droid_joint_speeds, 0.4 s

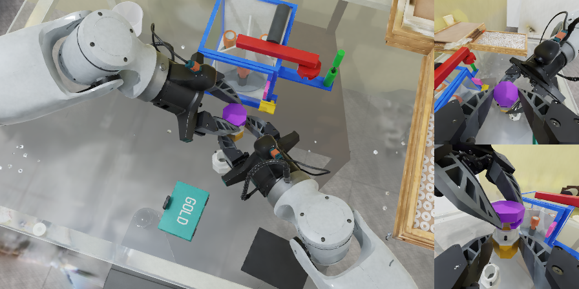R joints 98 43 -135 -118 37 15 -1, 402 15 129, 61 73 -33, 77 -64 0, 40. L joints 32 -34 -21 -108 -48 33 -37, 403 16 185, 14 -75 -65, -98 -19 1, 40. Camera 123 -42 834, 32 10 -94, 30 -95 0

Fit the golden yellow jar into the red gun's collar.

[-0.09, 0.00, 0.02, -0.04, -0.02, -0.03, -0.18, 1.00, 0.00, 0.00, 0.00, -0.01, 0.00, 0.01, 0.00, 1.00]
